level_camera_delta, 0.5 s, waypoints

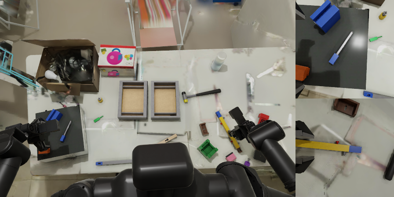R 435 1233 250, -9 97 24, 86 -5 52, 35. L -492 1092 202, 6 99 11, 26 9 -96, 107. Camera 1308, -1 94 33, 100 1 0

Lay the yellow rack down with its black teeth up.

R489546513498512506499 L500500500500500500500
